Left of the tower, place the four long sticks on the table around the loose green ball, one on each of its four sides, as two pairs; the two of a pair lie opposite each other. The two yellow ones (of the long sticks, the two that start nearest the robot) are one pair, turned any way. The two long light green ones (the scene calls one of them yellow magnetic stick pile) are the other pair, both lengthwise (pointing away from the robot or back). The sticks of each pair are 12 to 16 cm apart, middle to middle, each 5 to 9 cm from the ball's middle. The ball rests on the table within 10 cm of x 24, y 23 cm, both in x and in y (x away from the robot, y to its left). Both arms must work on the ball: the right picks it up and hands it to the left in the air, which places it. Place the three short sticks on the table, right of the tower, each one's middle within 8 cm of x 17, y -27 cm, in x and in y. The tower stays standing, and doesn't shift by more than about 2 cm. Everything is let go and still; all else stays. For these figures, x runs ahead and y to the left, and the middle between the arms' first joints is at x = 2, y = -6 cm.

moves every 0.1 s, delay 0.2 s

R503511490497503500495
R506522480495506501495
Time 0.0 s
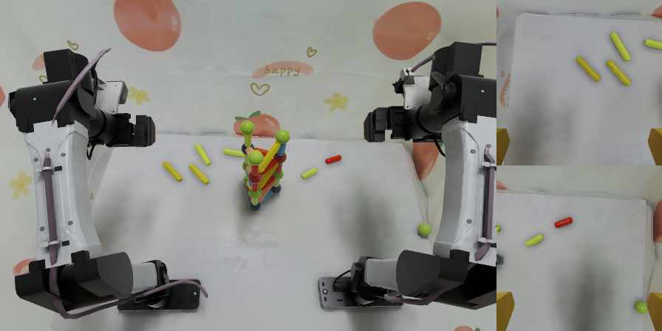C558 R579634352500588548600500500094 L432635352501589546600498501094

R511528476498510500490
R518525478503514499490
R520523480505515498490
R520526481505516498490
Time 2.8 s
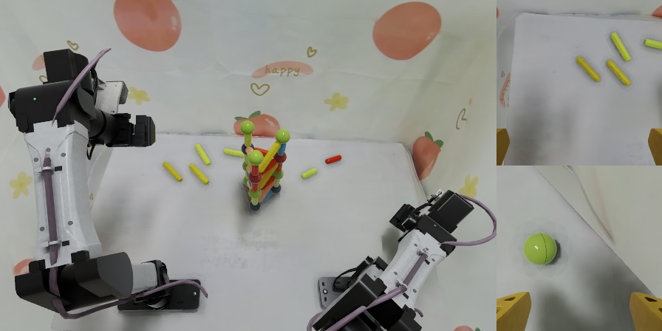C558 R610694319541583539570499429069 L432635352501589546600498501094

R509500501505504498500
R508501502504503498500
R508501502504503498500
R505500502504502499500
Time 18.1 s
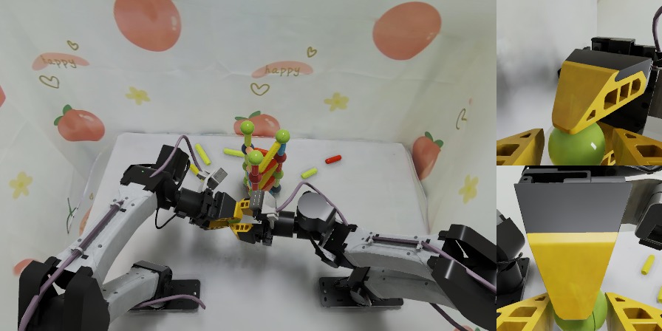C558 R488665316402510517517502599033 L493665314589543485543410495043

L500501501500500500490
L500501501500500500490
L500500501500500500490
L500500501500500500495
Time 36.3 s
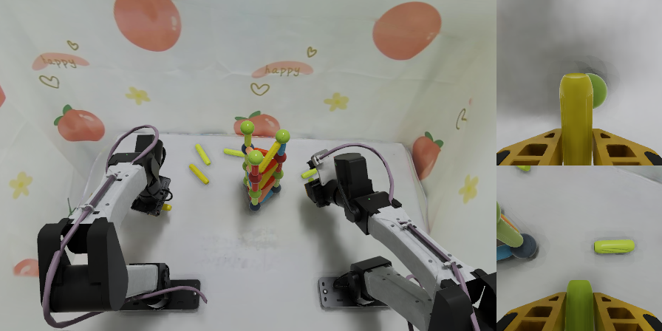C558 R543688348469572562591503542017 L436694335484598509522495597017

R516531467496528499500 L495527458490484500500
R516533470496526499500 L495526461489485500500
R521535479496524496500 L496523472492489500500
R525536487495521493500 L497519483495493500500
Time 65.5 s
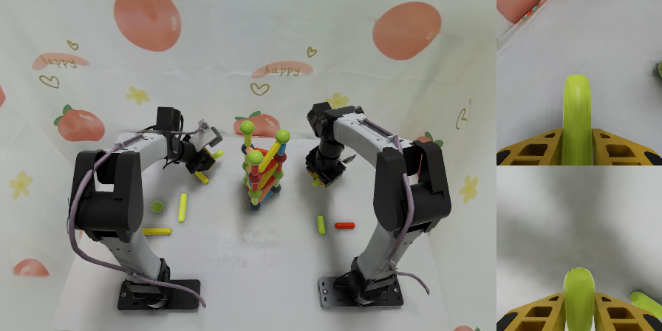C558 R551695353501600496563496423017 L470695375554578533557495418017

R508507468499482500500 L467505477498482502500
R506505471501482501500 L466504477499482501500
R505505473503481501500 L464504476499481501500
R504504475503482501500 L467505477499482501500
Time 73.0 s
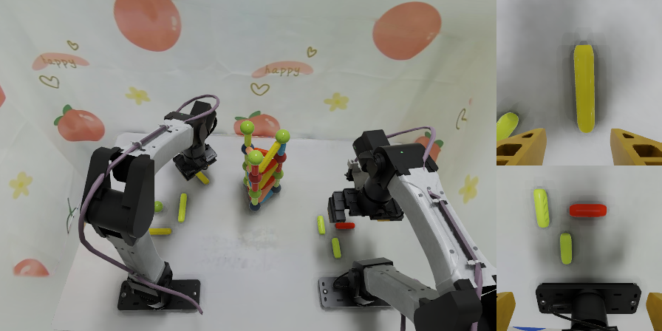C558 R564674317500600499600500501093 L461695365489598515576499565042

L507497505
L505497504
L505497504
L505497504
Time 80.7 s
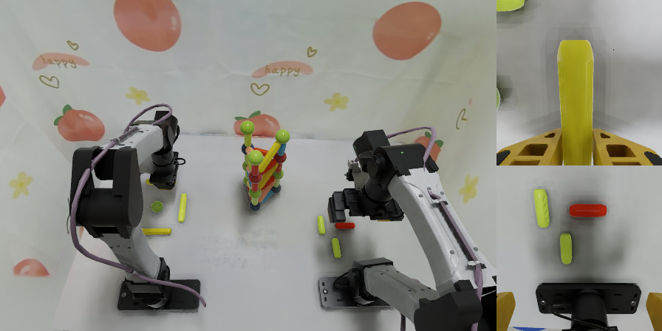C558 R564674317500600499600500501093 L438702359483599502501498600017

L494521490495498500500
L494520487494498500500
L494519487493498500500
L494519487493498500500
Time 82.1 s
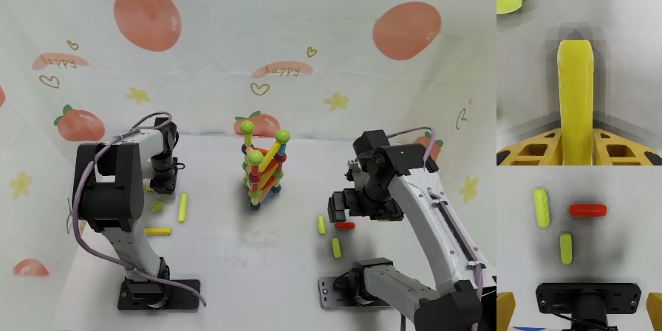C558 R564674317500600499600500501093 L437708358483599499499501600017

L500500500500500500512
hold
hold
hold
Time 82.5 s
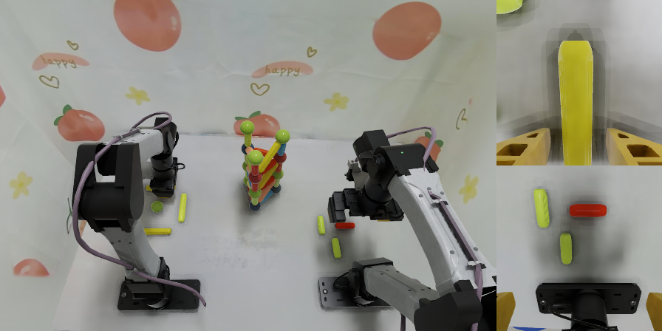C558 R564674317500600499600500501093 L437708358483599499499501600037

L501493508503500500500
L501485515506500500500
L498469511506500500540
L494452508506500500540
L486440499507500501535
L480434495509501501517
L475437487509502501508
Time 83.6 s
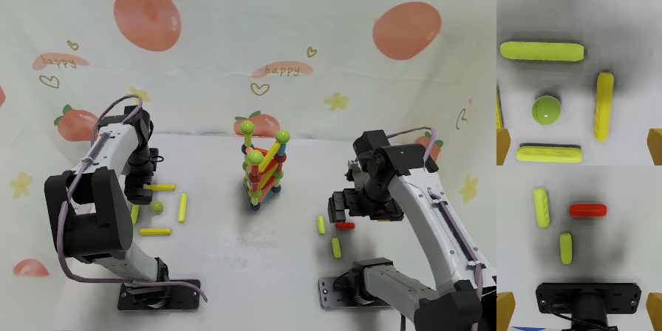C558 R564674317500600499600500501093 L427687349483599499495500600092

L490472491504505501500
L496480495502505501500
L497482495502503501500
L497482496503503501500
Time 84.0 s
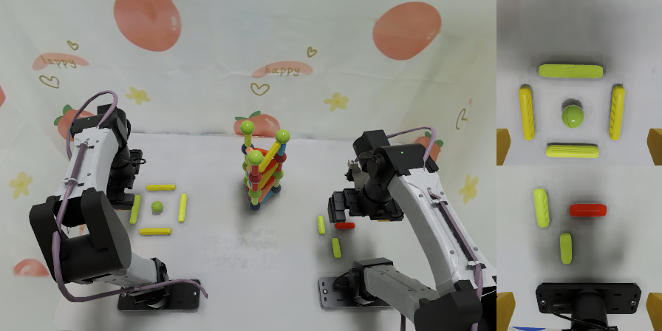C558 R564674317500600499600500501093 L421679342483599499496500600092

L497481496503502501500
L497481496503502501500
L497482499504502501500
L498483502505502501500
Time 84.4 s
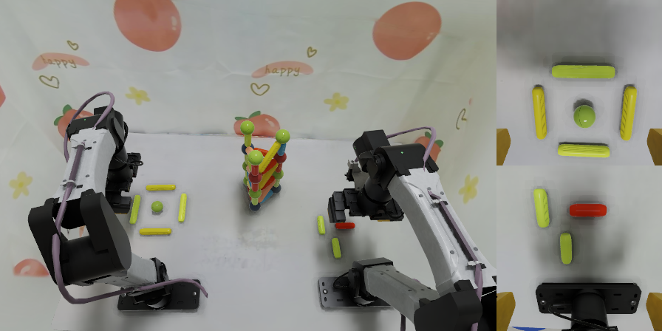C558 R564674317500600499600500501093 L421678339484599496498504600092

L499483503505502501500
L499483503505501501500
L499484504506501501500
L499485503506501501500
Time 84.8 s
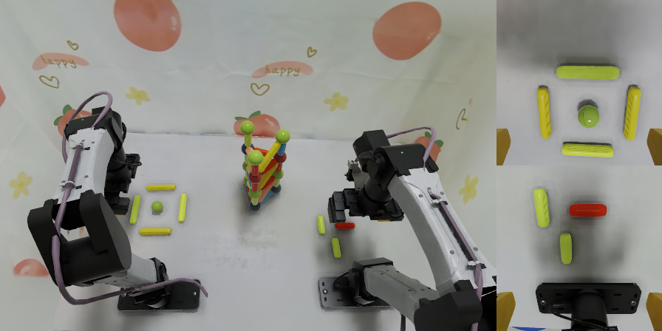C558 R564674317500600499600500501093 L420678338484599495498505600092

L500488503504501501500
L500493502
L501498501
hold
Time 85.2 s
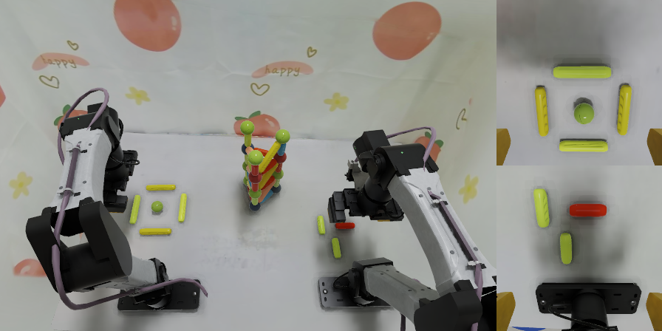C558 R564674317500600499600500501093 L420674339483599499499501600092

hold
hold
hold
hold
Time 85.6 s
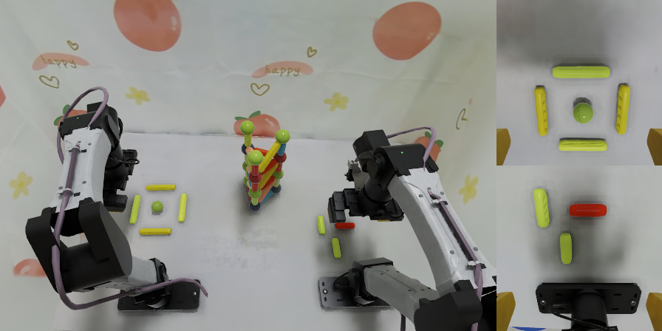C558 R564674317500600499600500501093 L420674339483599499499500600092

hold
hold
hold
hold
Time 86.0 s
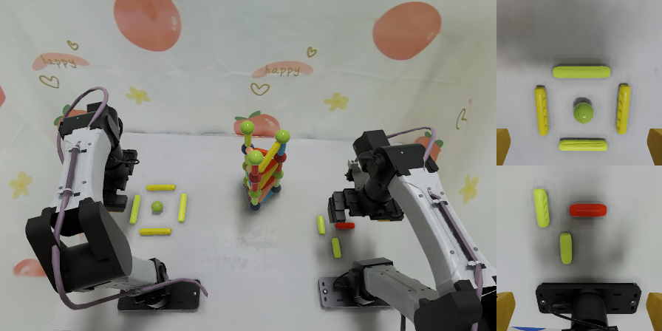C558 R564674317500600499600500501093 L420674339483599499499500600092

hold
hold
hold
hold
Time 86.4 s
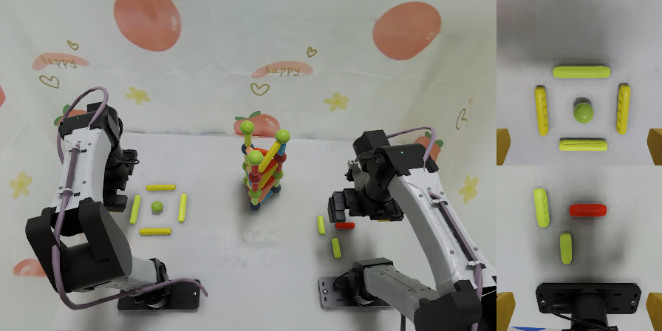C558 R564674317500600499600500501093 L420674339483599499499501600092

done
